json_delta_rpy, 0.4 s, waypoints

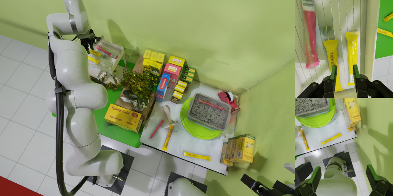R 149 -369 506, 25 -7 -97, -26 -96 0, 91. L 600 603 285, -12 3 -99, -98 13 13, 37. Camera 107 26 1134, 33 12 -93, 34 -94 0

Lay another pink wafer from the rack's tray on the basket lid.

{"right": {"position": {"x": 0.2, "y": 0.2, "z": 0.0}, "rotation": {"roll": 0.0, "pitch": 0.1, "yaw": 0.0}}, "left": {"position": {"x": 51.3, "y": -82.3, "z": 0.9}, "rotation": {"roll": -2.0, "pitch": -7.4, "yaw": -2.2}}}
